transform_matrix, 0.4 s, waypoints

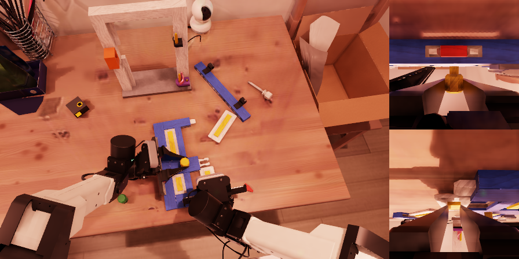R 305 -75 24, 74 3 -67, -4 100 0, 15. L 359 -8 42, 4 -94 -34, 100 4 0, 26. Camera 152 -4 752, 40 -7 -91, -16 -99 0
right matrix: -0.674 -0.036 0.738 0.305 -0.026 0.999 0.025 -0.075 -0.738 -0.003 -0.674 0.024; gripper: 0.015
left matrix: -0.013 0.999 0.041 0.359 0.340 0.043 -0.939 -0.008 -0.940 0.001 -0.340 0.042; gripper: 0.026

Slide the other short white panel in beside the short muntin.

right matrix: -0.678 -0.033 0.734 0.305 -0.023 0.999 0.023 -0.070 -0.735 -0.002 -0.678 0.024; gripper: 0.013
left matrix: -0.049 0.997 0.068 0.360 0.387 0.081 -0.918 -0.003 -0.921 -0.019 -0.390 0.027; gripper: 0.000
